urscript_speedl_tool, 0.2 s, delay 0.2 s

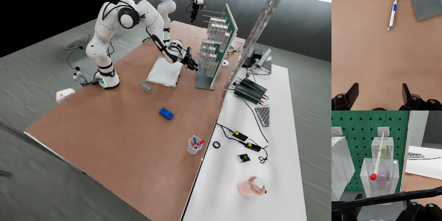R 324 700 1021, 89 44 -15, -14 -5 -99, 72. L 338 559 1692, 0 100 0, -46 0 -89, 76. Camera 876, 4 80 60, 100 -6 0

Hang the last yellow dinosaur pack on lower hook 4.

speedl(in_tool([0.000, -0.001, -0.002, 0.00, 0.00, 0.00]), a=5) # right
rq_move(50) # right
speedl(in_tool([0.000, 0.000, 0.000, 0.00, 0.00, 0.00]), a=5) # left
rq_move(38) # left
